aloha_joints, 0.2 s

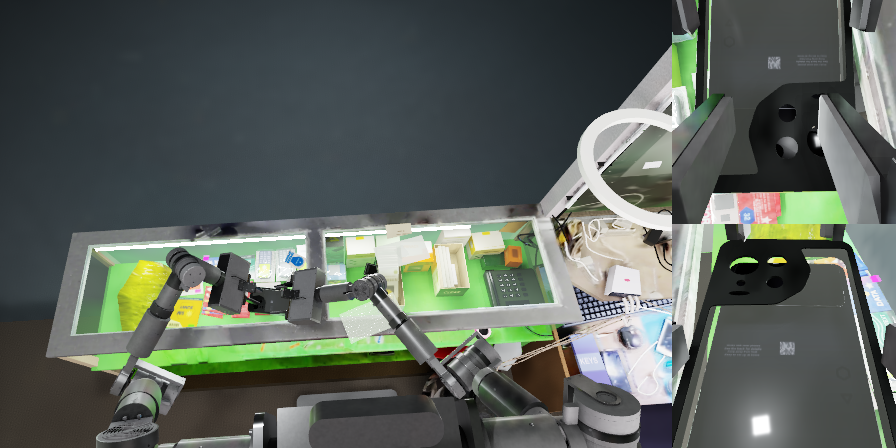R joints 128 -106 -121 -51 54 57 -60, 420 207 37, 13 82 -56, 99 -15 0, 73. L joints -110 -71 120 -108 -55 99 55, 429 263 56, -8 -49 -87, -98 17 -1, 31. Camera 31 45 1314, 44 -2 -90, -6 -100 -1
[-1.914, -1.244, 2.093, -1.890, -0.951, 1.720, 0.962, 0.38, 2.238, -1.858, -2.118, -0.894, 0.936, 0.988, -1.055, 0.92]

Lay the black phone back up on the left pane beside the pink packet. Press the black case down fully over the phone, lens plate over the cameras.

[-1.905, -1.245, 2.094, -1.881, -0.945, 1.711, 0.972, 0.39, 2.238, -1.856, -2.118, -0.886, 0.939, 0.984, -1.062, 0.85]
